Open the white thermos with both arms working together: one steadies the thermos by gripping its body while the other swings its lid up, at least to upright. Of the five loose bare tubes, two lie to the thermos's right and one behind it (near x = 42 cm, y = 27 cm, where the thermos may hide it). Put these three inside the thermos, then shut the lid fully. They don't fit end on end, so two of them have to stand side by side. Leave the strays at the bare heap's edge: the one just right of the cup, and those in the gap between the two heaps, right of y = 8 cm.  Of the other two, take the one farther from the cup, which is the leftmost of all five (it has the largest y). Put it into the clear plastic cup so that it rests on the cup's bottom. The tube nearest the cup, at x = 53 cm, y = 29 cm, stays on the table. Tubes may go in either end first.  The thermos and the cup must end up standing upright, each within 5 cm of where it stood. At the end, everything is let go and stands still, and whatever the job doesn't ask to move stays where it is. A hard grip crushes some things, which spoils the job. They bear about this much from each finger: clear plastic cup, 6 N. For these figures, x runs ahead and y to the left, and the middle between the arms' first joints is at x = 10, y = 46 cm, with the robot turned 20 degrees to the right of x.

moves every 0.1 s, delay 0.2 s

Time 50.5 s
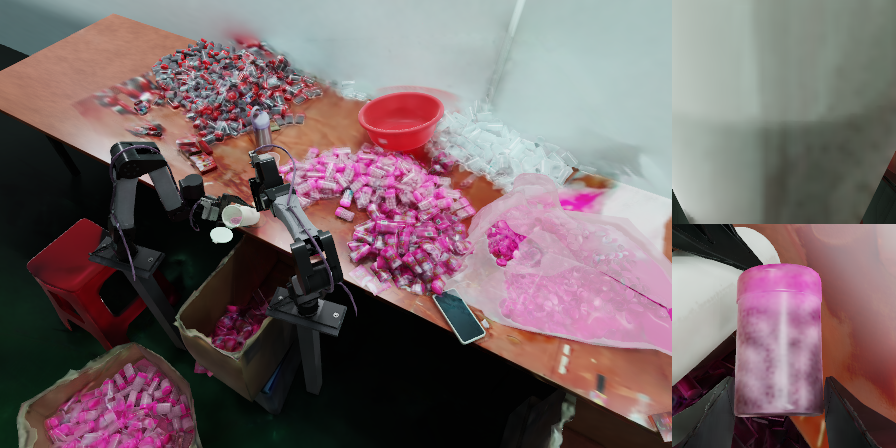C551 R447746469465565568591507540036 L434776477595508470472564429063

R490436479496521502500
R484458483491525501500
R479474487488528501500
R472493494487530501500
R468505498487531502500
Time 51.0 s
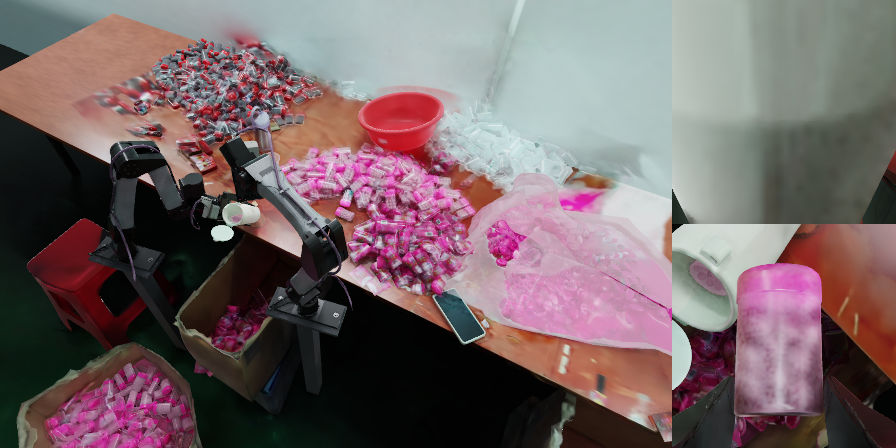C551 R441729455484579558598504522036 L434775478595508471473565429063

R468512500488529502500
R469514501489527503500
R472510502491523504500
R475508501492520504500
R478504499494515505500
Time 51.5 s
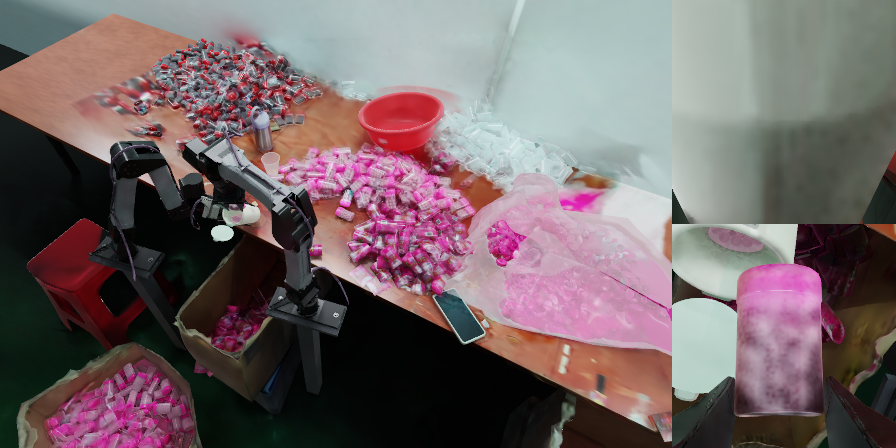C551 R430738453507591540599497489036 L434775478595508471473565429063

R480503498495512505500
R487498498497508505500
R491494500499505504500
R494491500500503504500
R495491501501501504500
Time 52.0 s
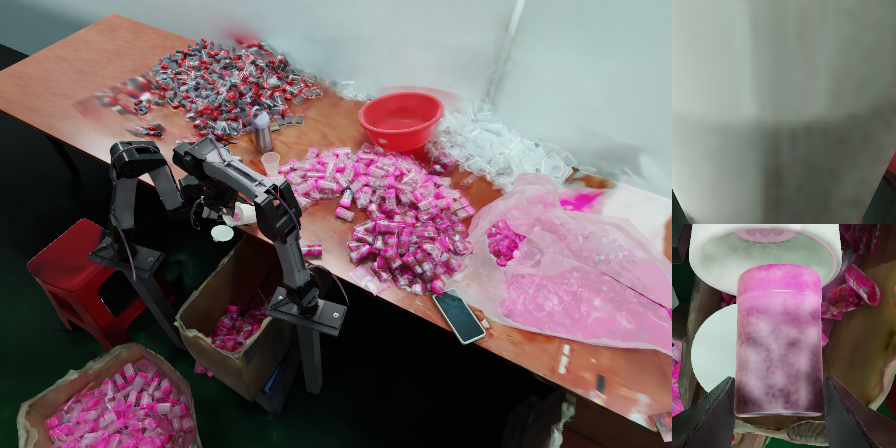C551 R424743452512594532597496475036 L434775478595508471473565429063

R496492501501500503500
R497492500
R497493500
R499496500
hold
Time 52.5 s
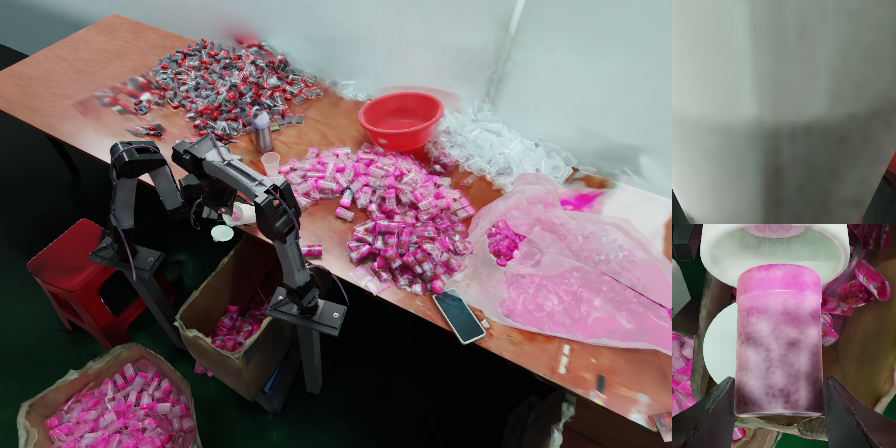C551 R423741453509594532597499474036 L434775478595508471473565429063

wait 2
R499503497501500500500
R499506495502501499500
R502511498
R505516505
R509515511503501498500
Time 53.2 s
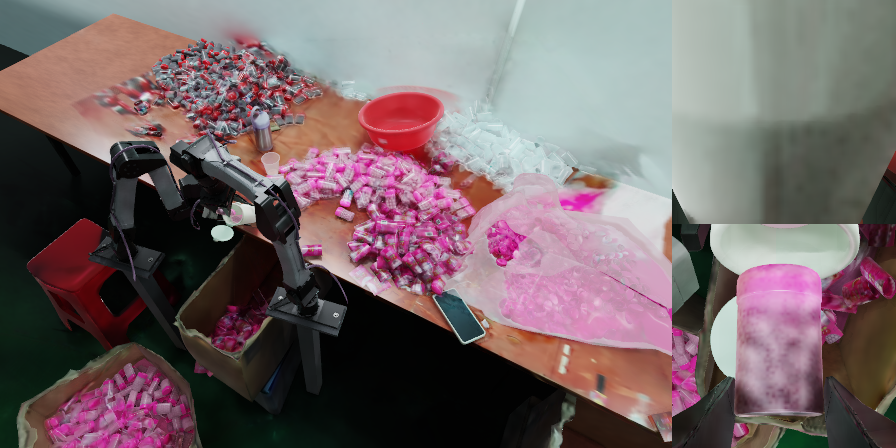C551 R421742451509594532597500475036 L434775478595508471473565429063

R511512513505501497500
R514508517506501496500
R516504519507501496500
R516506519506500496500
R516508516505500497500
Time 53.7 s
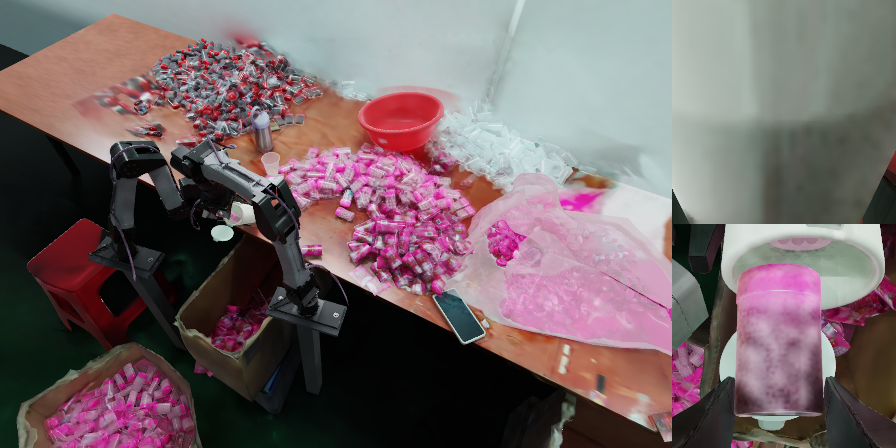C551 R421746455509593535597501474036 L434775478595508471473565429063

R515508512503500497500
R514507510502500497500
R514506509502500498500
R513507509
R513507508501500498500
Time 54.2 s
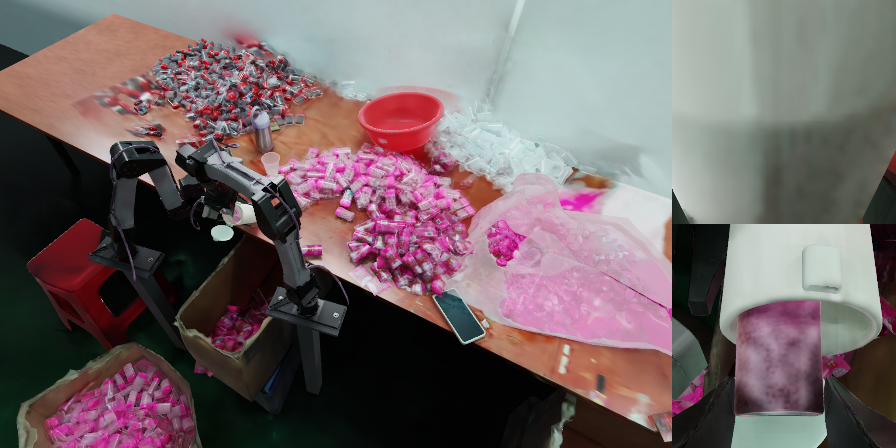C551 R422749459510593537597500474036 L434775478595508471473565429063

R512506507
R511505506
R510504503
R510504502
R510504502
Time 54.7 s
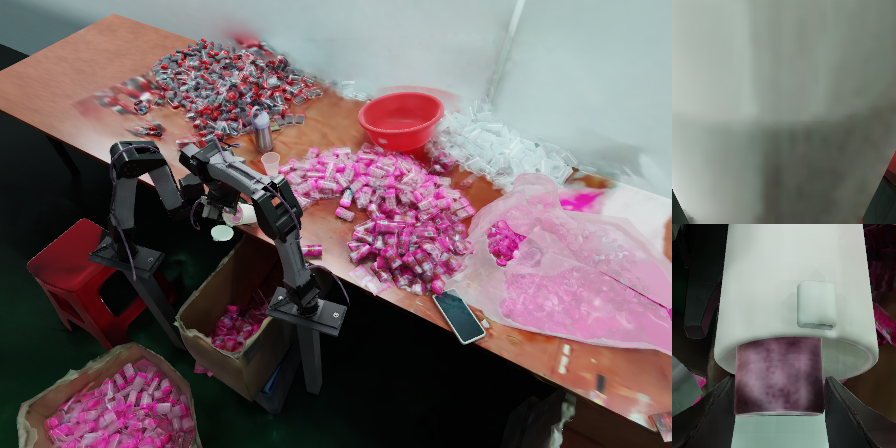C551 R423750461510592537597500475036 L434775478595508471473565429063

R509503502
R509503502
R508501501
R505499501
R503497501
